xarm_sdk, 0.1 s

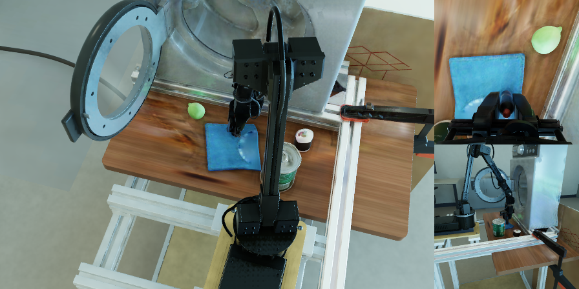R 235 108 49, -3 12 -99, 96 28 1, 16. Camera -293 1 861, 50 13 -86, 27 -96 1
arm.set_servo_cartesian([235.2, 107.8, 49.3, 179.4, -7.1, 106.5])
arm.set_gripper_position(272)

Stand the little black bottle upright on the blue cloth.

arm.set_servo_cartesian([232.0, 107.4, 44.1, 180.0, -7.4, 106.2])
arm.set_gripper_position(42)
